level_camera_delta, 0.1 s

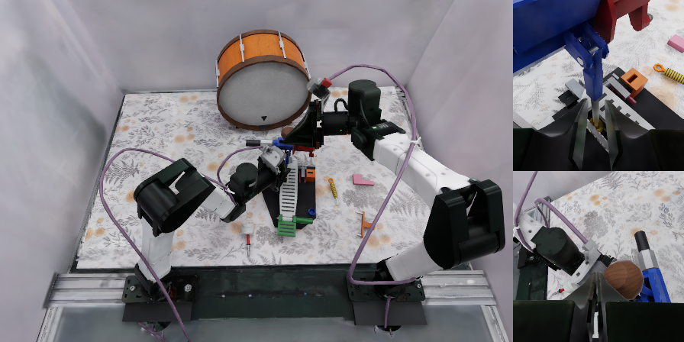R 68 594 450, -98 17 10, 16 35 92, 0. L 75 777 472, 73 13 67, 68 -3 -73, 19. Camera 853, -2 86 51, 100 2 0

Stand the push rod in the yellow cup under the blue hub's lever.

R500500500500500500500 L491498491500500500501
